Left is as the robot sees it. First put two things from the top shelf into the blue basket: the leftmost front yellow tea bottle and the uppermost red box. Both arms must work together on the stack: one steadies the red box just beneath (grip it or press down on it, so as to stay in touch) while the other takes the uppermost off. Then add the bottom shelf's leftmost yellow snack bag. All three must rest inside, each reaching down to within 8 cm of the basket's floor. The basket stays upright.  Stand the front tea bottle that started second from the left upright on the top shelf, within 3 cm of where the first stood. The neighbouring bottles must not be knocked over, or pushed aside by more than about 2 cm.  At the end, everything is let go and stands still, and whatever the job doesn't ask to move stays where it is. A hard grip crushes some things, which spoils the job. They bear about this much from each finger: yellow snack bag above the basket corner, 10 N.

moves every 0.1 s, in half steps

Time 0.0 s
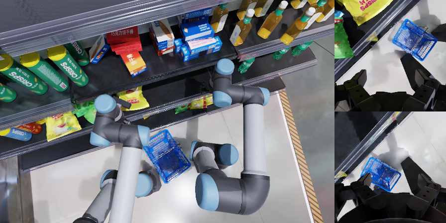C571 R563744351500600496590498456085 L443742314500600500591501458085

R496490500504496498500 L501492502504500498460
R488480498506490498500 L502486506506498498460
R476460499513480494500 L505470511513496494460
R465446500517472495500 L506462515517494493460
R448426505525460493500 L507444521524492490460
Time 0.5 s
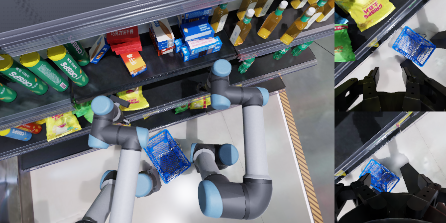C571 R559737352503600505595499468085 L444737316503600509592501460035

R439414509529454492500 L508436525528490488460
R426404516532446493500 L510420533533488486473
R424404520533444495500 L511412537537486484487
R420404526532442499500 L512406543541486485500
R418404526533442501500 L512404543544486486500
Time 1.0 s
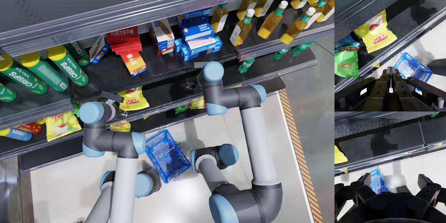C571 R542716356499595530600498509085 L446718325511593536595501469001

R415404530533442506500 L511408545545486487500
R416408532531442506500 L510410548543486488499
R415412536529444512500 L508420553541486489499
R414412537527442512500 L507426556539486490499
R413414541526442515500 L503432562539486490499
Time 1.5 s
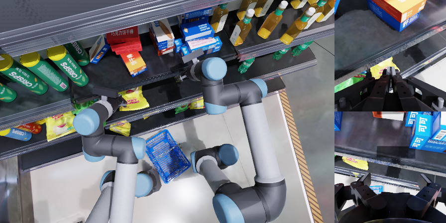C571 R523695364474585546586498551085 L448698337513574566598501480001

R414416543526442515500 L503436568540488492499
R419424550523444518500 L501440578541488493499
R422428551522444521500 L500444582541486495499
R426434560517446523500 L497446590543484495499
R427438564514446522500 L498450592543486495499
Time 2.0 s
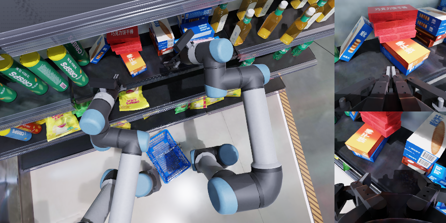C571 R505678375442570541556498583085 L448683355508547588600500491001

R432448570511446521500 L498454592541486495499
R437460571509448520500 L498456588540486498499
R439472576505450517500 L499464579537486500499
R438480579503450516500 L500468572532488499499
R443488576498454512500 L502478556524492501499
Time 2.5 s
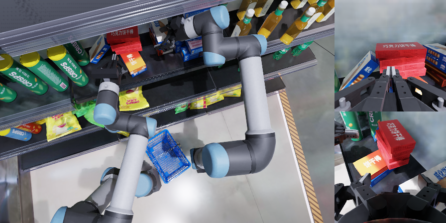C571 R491669392421559517520498598085 L447673372499518598600500501001

R450490567498460510500 L501480548520492500499
R466494547498472505500 L501488532513494501499
R477498532499482503500 L502492525509496501499
R490502513498492501500 L503500512
R495502504 L502502506
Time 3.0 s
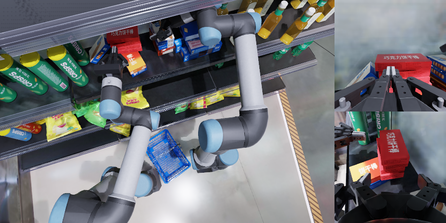C571 R484668400417556502502500600085 L447670378495509600600500505001

R500504500 L503504501
L503504501
L503504501
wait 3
L497504512
L493504525
L490504543
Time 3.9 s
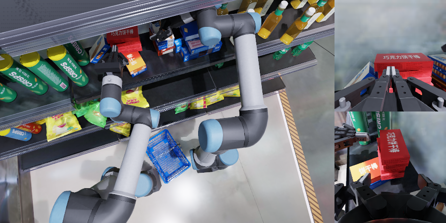C571 R484668400417556502502500600085 L447671381496509599600500504001

L487504551
R486504502500496500500 L487504547
R473508503501490502500 L489504535
R448514505501482502500 L494506516
R435516506500476504500 L494510507
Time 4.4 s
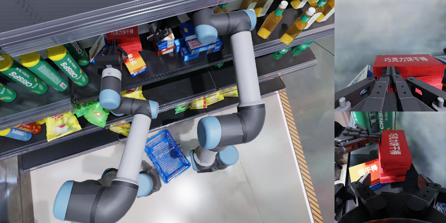C571 R479670401417555496495500600085 L445672389496510599600500504001

R434514502499482503500 L496510500
R443510498501492502500 L496508502
R451504493 L498506501
R454504494 L497506499
R455502495 L497504499
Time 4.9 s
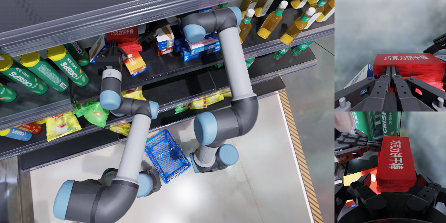C571 R467672400416554491490500599085 L445673389496509600600500504001

R455502495 L498504501
R459500496 L498504501
R465500495 L498504501
R480498498
R491496499
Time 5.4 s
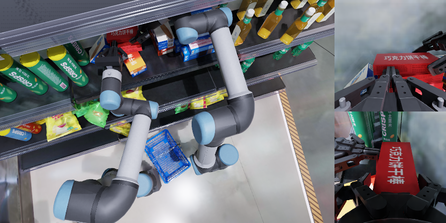C571 R459673400416554491490501599085 L445673389496509600600500504001

R498496501
R498496501
hold
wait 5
R500500500500500500477
R500500500500500500477
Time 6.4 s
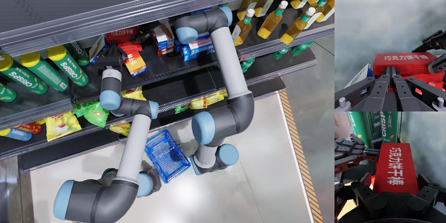C571 R459672400416554491490500599084 L445673389496509600600500504001

R500500500500500500478
R500500500500500500494
R500500500500500500495
R500500500500500500495
R500500500500500500495
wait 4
R500492500
R500482500
R508472503
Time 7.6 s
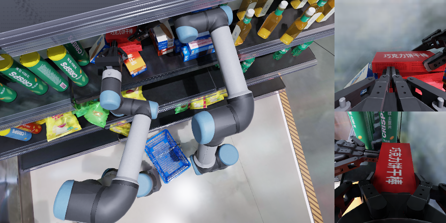C571 R459670400417554491490500599067 L445674389496509599600500504001

R514470507
R527474508
R534480509
R551486508
R564484507
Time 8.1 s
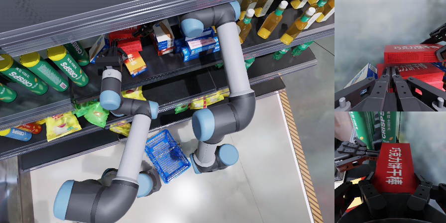C571 R466667402417555491490501599067 L445674389496509599600500504001

R570484507
R568482506
R552484504
R539486501
R519490498
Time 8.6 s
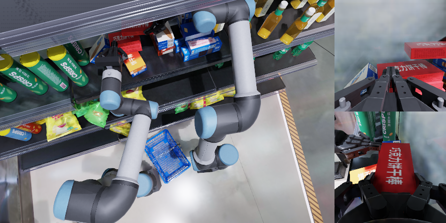C571 R478665404417555491490501599067 L445674389496509599600500504001

R509492496
R503492497
R503492497
R501492497
R501494497
R501496497
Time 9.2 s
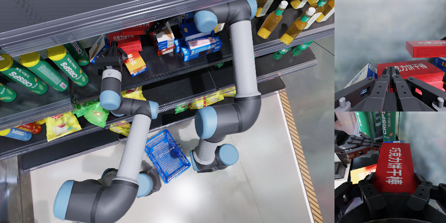C571 R479664403417554491490500599067 L445674389496509599600500504001

hold
hold
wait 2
R503502488 L501492491
R506506473501498502490 L500482480
R513512444502494504490 L498470455
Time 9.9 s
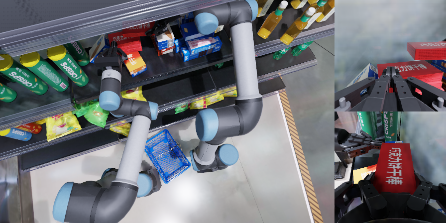C571 R479664401416554491490500599067 L445673388495510599600500505001

R518516425504492505490 L497466436499502498499
R526524398504490505490 L487474414497504497499
R531528384505488502490 L481488406493506499499
R533542373505486502490 L466512390488508498499
R535554372504486500490 L460528380487510499499
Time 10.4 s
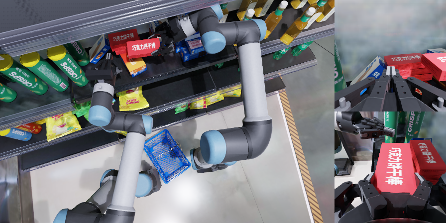C571 R485671376416552485480496598067 L440672368499516599600500501001

R535570372504486500490 L448548374484512498499
R535578374506486498490 L447558375484512498499
R532588382506486498490 L444568378482512499499
R530594387506486498490 L443572381482514499499
R530602396504486498490 L441578388482514499499
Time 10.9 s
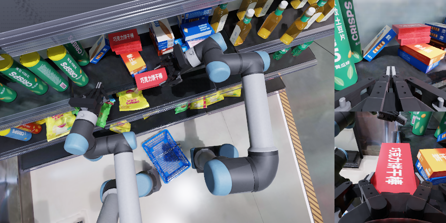C571 R492687352418553479471492595067 L429686343508530595600498492001

R527610399506486498490 L442580394482514499499
R524616414504486498490 L443582407483512501499
R521620421504486498490 L442582416484512503499
R517626438504484498490 L439590428486512502499
R512632447503482497490 L438596435484512503499
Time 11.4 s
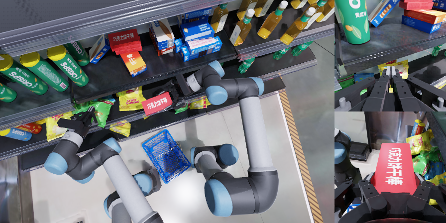C571 R497716331422555471459489591067 L415708321518544588598496482001

R509642459503480497490 L431608440484512503499
R507648465501480497490 L430612443482512503499
R504654474502478499490 L427620446484510503499
R502654480500478500490 L429620452485510504499
R499650487499476498490 L428622455485508504499
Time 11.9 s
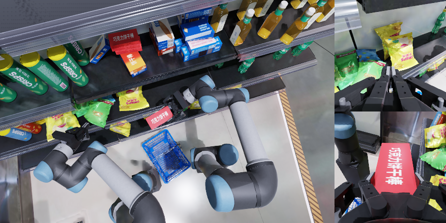C571 R498748325428556460445488583067 L399735309525556579596494474001

R498646490499476498490 L429622456485510504499
R496644495499472498490 L431624456485508504499
R495642498499472498490 L432624457487508506499
R494646501500470496490 L434626457488504507499
R494652501500470496490 L436628458488504507499
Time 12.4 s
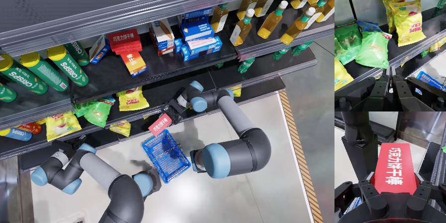C571 R497780325438558447429488570067 L384764299527565571595493470001

R494658501502470495490 L439630459486502508499
R493658499502472495490 L441632458486502508499
R493656494506476493490 L447634457488500507499
R493656488508478492490 L453636457489498509499
R493648483512484493490 L465632458489494509499
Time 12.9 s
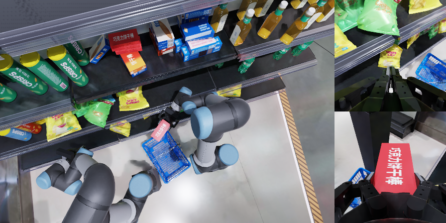C571 R495815325452563439417489554067 L373795289524574563595495470001

R493640479512486493490 L472628460489490511499
R490626476514492492490 L483608466491488508499
R487620475515492489490 L489592470492488508499
R482614473519496488490 L496560480494492507499
R479614472520496487490 L496544486498494505499
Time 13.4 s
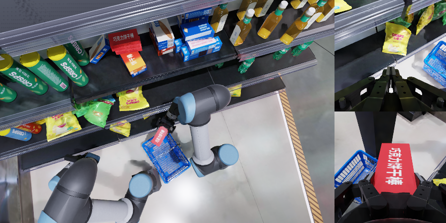C571 R492842322460574446413487547067 L371817282515579560597499477001

R473614468523496488490 L498518494
R471612467524494485490 L496506500
R467614468526492485490 L496496502
R467616473525492483490 L494496502
R469622478522486486490 L494496502
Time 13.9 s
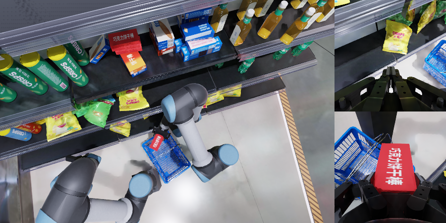C571 R485867316471587461409488540067 L371819282514579560598499478001

R472624481518482486490 L494496502
R481624482512476488490 L496496502
R489624479508474488490 L496496502
R502628473500466489490 L498496501
R510632467495460489490
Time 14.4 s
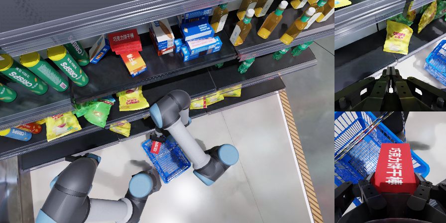C571 R482894312486592463402494520067 L370818282514579560598500478001

R520636461488454488490
R525640457486452487490
R527642451480452484490
R530642448480452483490
R530636448481458482490
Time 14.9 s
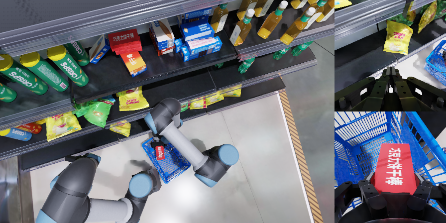C571 R486921304509587452401503488067 L370818282514579560598500478001

R531630450485462485490
R529624451488470488490
R531620450489474489490
R525602457492484491490
R522588465495490493490
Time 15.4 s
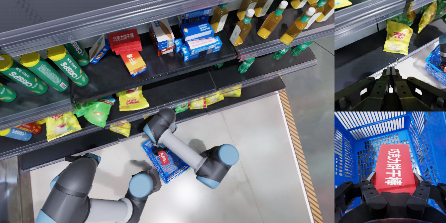C571 R491950293528580448407510465064 L370818282514579560598500478001

R516560476498496496500
R512546482
R508532488
R506530489
R507518491
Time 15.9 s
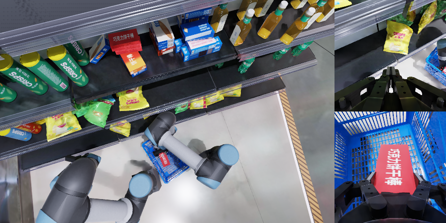C571 R493958291530580448407511464064 L370818282514579560598500478001

R508510492
R506504493
R505504496
R507504495
R507504495
R505502496
R503502497
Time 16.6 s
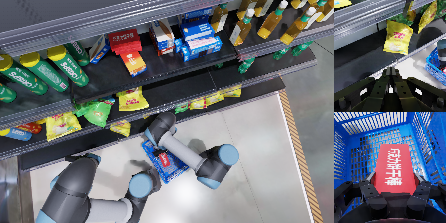C571 R493959290530580448408511464064 L370818282514579560598500478001

hold
hold
hold
hold
R500500500500500500514
R500498500500500500514
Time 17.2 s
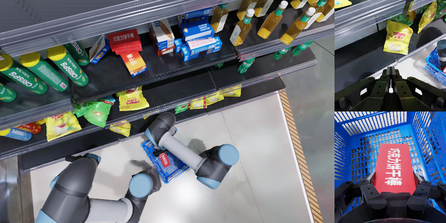C571 R493959290530580448408511463069 L370818282514579560598500478001

R500498500500500500514
R498498501
R497498503
R497496503
R495486509
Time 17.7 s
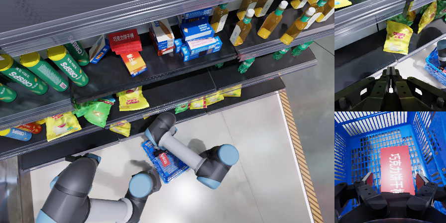C571 R493959290530580448408511463078 L370818282514579560598500478001

R490476513
R487450525
R484430535503502501500
R487400545506504504500
R488386549511508506500
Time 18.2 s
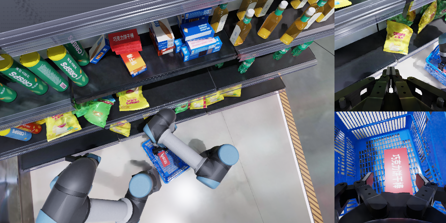C571 R491945296529581449407511465078 L370818282514579560598500478001

R493372549514510507500
R495368550517514508500
R502360549518516507500
R506356550518520507500
R513356546518520506500
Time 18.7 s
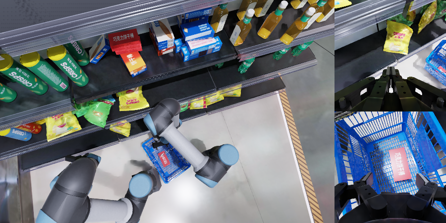C571 R492915305519588457403510477078 L370818282514579560598500478001

R520360542516522506500
R529368531512524503500
R534376524510526502500
R544380516505526502500
R550382516502528504500
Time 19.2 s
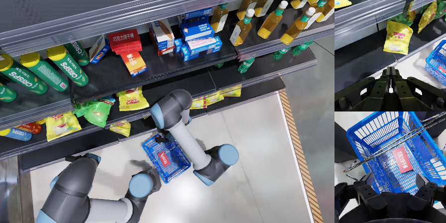C571 R500887311510592461400509496078 L370818282514579560598500478001

R554382518494530502500
R554384525492532501500
R550388531487530501500
R547392534486528502500
R539396540481526502500
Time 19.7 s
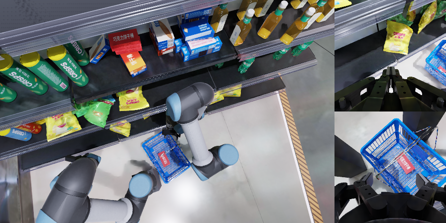C571 R511862316500588452402509518078 L370818282514579560598500478001

R535396542481524502500
R532394545481524502500
R530392546484524503500
R530384550485528504500
R531378552486530504500
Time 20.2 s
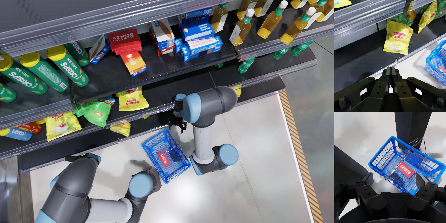C571 R518841324490580442406512533078 L370818282514579560598500478001

R534372555487536506500
R536372554489540505500
R542366554490546507500
R545364555492550506500
R551360554495556509500
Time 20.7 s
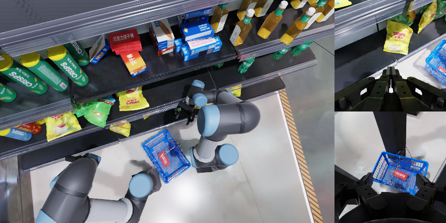C571 R528809336465573441423513563078 L370818282514579560598500478001

R554360551497560508500
R557358547499564509500
R558360545499566507500
R559360542501568508500
R561362541502566506500
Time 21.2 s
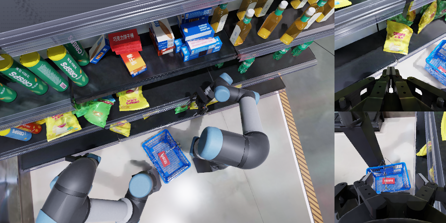C571 R540781345439569462457512590078 L370818282514579560598500478001

R561362541505566507500
R562360543504566505500
R564358542504568505500
R564358542504568505500
R564360542506568504500
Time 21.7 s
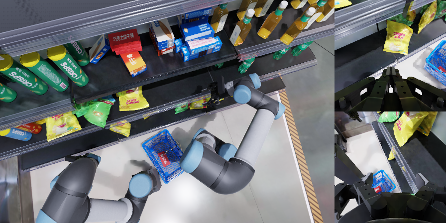C571 R553751353426567499507509599078 L370818282514579560598500478001

R564360542508568503500
R563360545507566501500
R563360545507566501500
R561364550505562502500
R559368551507562501500
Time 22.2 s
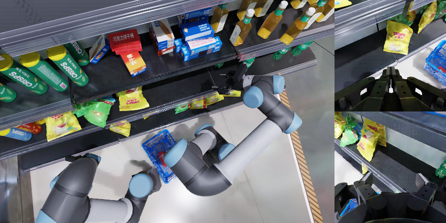C571 R568717365436564542559505581078 L370818282514579560598500478001

R556374559508556503500
R555378561507556501500
R556378570508552503500
R558376575510554502500
R560374579512554502500
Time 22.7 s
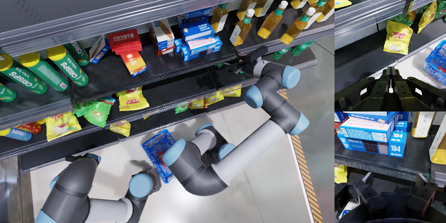C571 R580693378456561567585503553078 L370818282514579560598500478001

R559376581510554502500
R558380580509552501500
R557384578509548501500
R549402564508542499500
R541418554506534499500
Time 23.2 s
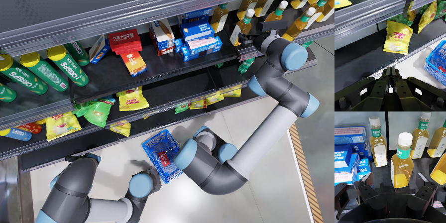C571 R594665396488555583599500514078 L370818282514579560598500478001

R526446537504524500500
R518460527504516500500
R507480510502506499500
R502488506
hold
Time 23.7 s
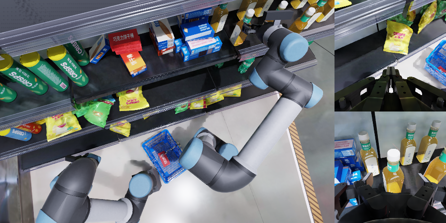C571 R597659401496554584600500505078 L370818282514579560598500478001

hold
hold
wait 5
R498508512500500500477
R498516525500500500477
R494532548500502500478
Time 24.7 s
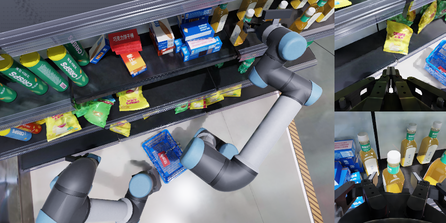C571 R596660403496553585600500505058 L370818282514579560598500478001

R494542563500502500494
R494546568
R495544561
R497536545
R499530538
